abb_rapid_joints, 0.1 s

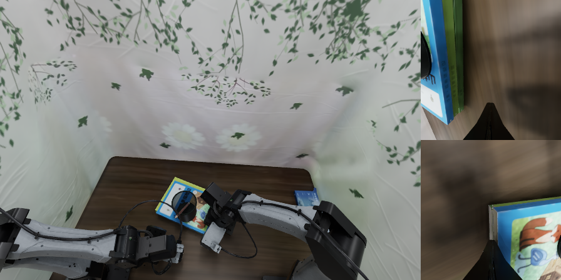R joints 55 92 55 -38 -4 -105, 174 -51 52, 9 25 -96, 32 91 27, 0. L joints -79 67 30 -36 -29 27, 120 130 48, 52 -14 -84, -83 16 -54, 0. Camera -112 -33 826, 68 2 -73, 6 -100 3
T_ROB_R: MoveAbsJ [54.8,91.6,54.6,-38.1,-4.4,-105.0], vmax, fine, tool0;
T_ROB_R: g_MoveTo 0.0;
T_ROB_L: MoveAbsJ [-78.9,67.4,29.6,-36.1,-28.9,26.7], vmax, fine, tool0;
T_ROB_L: g_MoveTo 0.0;

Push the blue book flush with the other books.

T_ROB_R: MoveAbsJ [54.6,91.4,54.7,-37.8,-4.8,-105.2], vmax, fine, tool0;
T_ROB_L: MoveAbsJ [-78.3,65.7,27.5,-32.5,-33.6,32.4], vmax, fine, tool0;
